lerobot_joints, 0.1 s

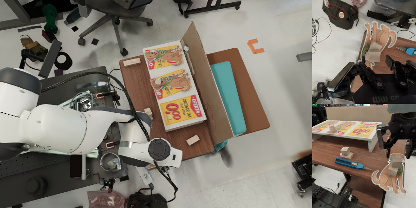R joints -42 20 16 -127 -9 147 -39, 497 -234 74, 0 2 -100, -31 95 1, 57. Camera 459 -324 1159, 7 30 -95, 98 -21 1
{"j1.pos": -41.7, "j2.pos": 19.8, "j3.pos": 15.6, "j4.pos": -127.4, "j5.pos": -8.6, "j6.pos": 147.2, "j7.pos": -39.5, "grip.pos": 65}

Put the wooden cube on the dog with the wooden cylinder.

{"j1.pos": -39.9, "j2.pos": 22.8, "j3.pos": 13.8, "j4.pos": -127.0, "j5.pos": -10.5, "j6.pos": 149.5, "j7.pos": -37.4, "grip.pos": 65}
